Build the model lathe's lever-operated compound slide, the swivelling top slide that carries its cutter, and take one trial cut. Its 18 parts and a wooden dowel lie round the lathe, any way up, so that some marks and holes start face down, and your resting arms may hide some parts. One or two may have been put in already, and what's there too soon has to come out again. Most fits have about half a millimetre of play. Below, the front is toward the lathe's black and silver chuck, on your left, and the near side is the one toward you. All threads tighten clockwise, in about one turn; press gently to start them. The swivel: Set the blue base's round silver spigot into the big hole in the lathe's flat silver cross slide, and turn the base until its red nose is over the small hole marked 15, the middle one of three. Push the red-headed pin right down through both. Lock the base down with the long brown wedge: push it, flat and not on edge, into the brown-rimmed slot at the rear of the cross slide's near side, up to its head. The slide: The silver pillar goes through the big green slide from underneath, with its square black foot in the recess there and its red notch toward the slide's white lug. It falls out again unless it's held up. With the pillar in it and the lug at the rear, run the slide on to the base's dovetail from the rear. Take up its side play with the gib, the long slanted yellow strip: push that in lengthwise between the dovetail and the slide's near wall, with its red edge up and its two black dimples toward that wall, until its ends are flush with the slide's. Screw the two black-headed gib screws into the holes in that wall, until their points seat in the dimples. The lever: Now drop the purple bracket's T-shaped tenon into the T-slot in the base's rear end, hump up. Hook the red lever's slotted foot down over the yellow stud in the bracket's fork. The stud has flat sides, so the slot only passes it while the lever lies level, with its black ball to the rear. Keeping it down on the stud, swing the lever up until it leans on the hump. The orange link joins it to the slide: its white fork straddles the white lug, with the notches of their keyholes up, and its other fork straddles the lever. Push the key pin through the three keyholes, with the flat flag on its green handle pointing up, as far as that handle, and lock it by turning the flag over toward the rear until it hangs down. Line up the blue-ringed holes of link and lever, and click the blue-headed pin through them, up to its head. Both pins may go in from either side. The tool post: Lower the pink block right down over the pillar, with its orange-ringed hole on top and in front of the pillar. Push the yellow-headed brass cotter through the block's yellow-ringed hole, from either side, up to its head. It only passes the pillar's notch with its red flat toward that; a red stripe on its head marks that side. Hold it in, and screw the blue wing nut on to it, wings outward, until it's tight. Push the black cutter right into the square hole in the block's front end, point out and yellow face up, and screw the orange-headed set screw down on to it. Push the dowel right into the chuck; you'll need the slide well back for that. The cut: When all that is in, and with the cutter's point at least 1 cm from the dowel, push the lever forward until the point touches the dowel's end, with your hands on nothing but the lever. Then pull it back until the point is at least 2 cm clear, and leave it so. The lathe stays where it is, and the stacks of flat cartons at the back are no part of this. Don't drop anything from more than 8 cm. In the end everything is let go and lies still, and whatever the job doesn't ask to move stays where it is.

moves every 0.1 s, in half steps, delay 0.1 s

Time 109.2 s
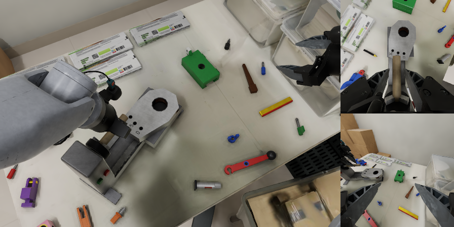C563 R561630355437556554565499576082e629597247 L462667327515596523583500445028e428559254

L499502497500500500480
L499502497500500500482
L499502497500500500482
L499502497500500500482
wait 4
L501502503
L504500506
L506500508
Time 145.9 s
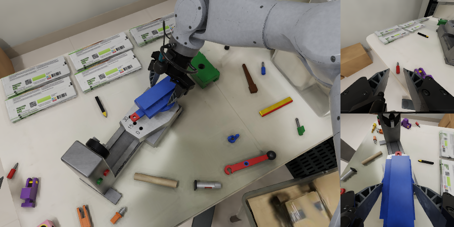C563 R488673353462586467434500575066e560584322 L382689301515564576598500480033e401600198

R495504496 L504504499
R497504497
R499504497
R499506497
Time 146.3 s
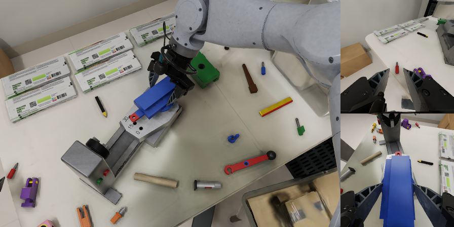C563 R487674352461586467433499575066e559585322 L383690301516564575598500480033e401600198

R498508499
R498510499
R498508499
R501506498
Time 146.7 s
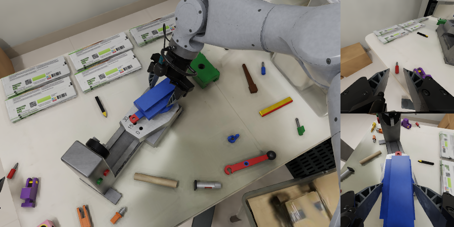C563 R487675352461586467433498575066e559586322 L383690301516564575598500480033e401600198

R503504499
R503504499
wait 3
R501508498
R500514500
R500516500
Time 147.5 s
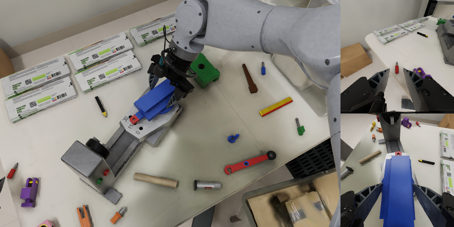C563 R487676352460586467433498575066e559587322 L383690301516564575598500480033e401600198

R499516502
R499512502
R500512500
R500512500
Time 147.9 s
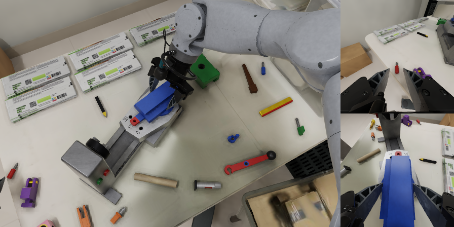C563 R487679352461586467433498575066e558588322 L383690301516564575598500480033e401600198

R500508500
R500506500
R502504501
hold
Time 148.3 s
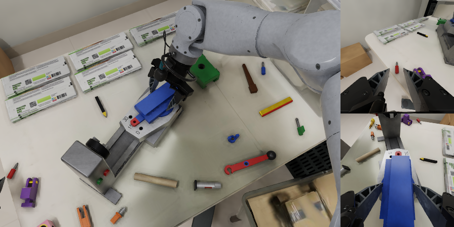C563 R487680352460586467433498575066e557589322 L383690301516564575598500480033e402600199

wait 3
R500502500501500498514 L501516509
R500500500501500498506 L502532518
L506544525
L505550527
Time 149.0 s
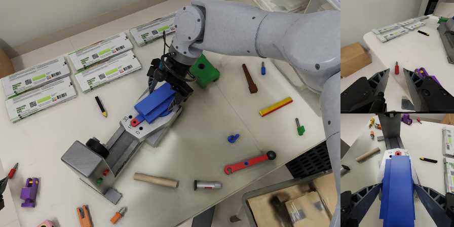C563 R487680352461586467433498575073e557589322 L384694303516564575598500479033e402603202

R507484505 L504538520
R515468512 L502524511
R522450521 L498508506500500500467
R524444523 L499502502500500500467
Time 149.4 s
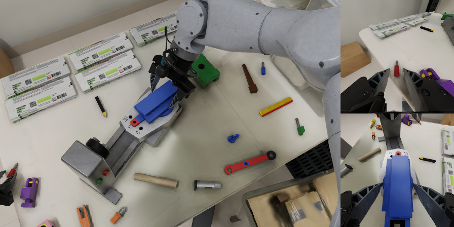C563 R489677354462586467433499574072e558587322 L384701307516564575598500479026e403607208

R517454519 L497498501500500500481
R512466519 L497498501500500500489
R514472520499500504500 L497500501500500500489
R512476519 L497498501500500500489
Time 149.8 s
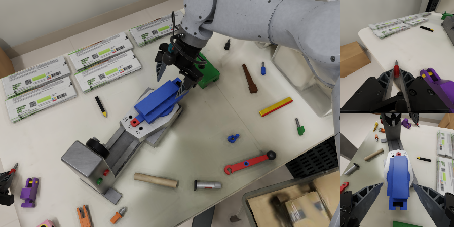C563 R493669357462586466433499574072e561584322 L385701307516564575598500479012e403607208

R511480517
R507482511
R505484510
R504488508499502502500
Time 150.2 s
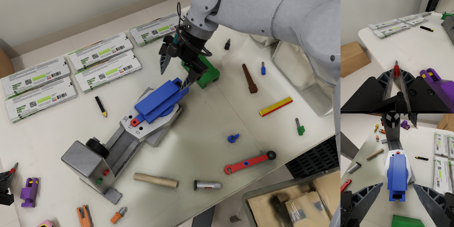C563 R496666360461586466433499574072e561584322 L384701307516565575598500479012e403607209

R504488508
R504488508
R502488507
R502488505
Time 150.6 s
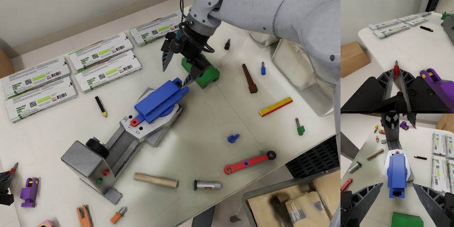C563 R497665362460586467434499575072e561584322 L384701307516565575598500479012e403607209

R501490503
R497492501
R497494501
R497496501
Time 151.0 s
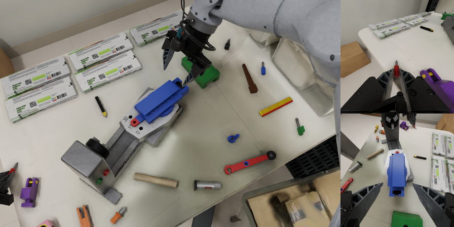C563 R497664362460585467434499575072e561584322 L384701307516565575598500479012e403607209

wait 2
R499498497
hold
L500478500
L502458501
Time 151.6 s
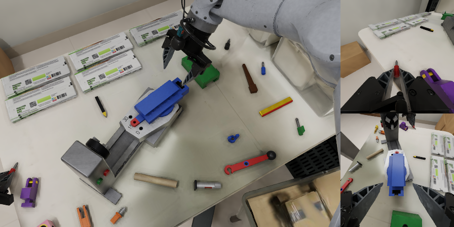C563 R497664363460585467434498575072e561584322 L385701307517565574598500479012e403606208

L504442501499508510490
L509438503496516518490
L522440510497522520490
L528448510496524524490
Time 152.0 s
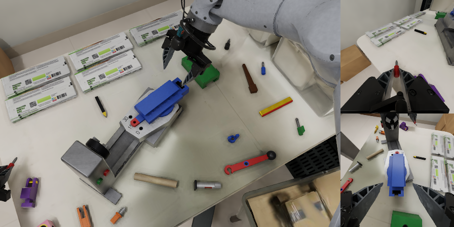C563 R497664363460585467434498575072e561584322 L388691309518568571595506470012e401601205

L532454511495526526490
L535452514496526524490
L536454513494526523490
L538456513496526524490
